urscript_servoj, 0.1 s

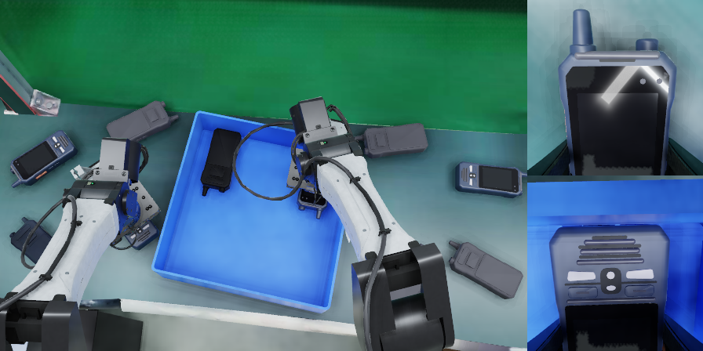R joints 17 116 83 -46 6 26, 406 -103 30, 21 -4 -98, -17 -99 0, 54. L joints 0 97 57 -41 -8 -40, 317 235 26, 15 14 -98, 66 -75 -1, 54. Camera 99 -20 949, 32 2 -95, 5 -100 0
servoj([0.3007, 2.0230, 1.4483, -0.8050, 0.0971, 0.4608]) # right
rq_move(115) # right
servoj([0.0077, 1.7007, 1.0002, -0.7173, -0.1423, -0.7042]) # left
rq_move(115) # left

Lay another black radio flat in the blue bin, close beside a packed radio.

servoj([0.2977, 2.0283, 1.4272, -0.7969, 0.0925, 0.4581]) # right
rq_move(80) # right
servoj([0.0077, 1.6451, 1.0940, -0.8677, -0.1423, -0.7041]) # left
rq_move(156) # left
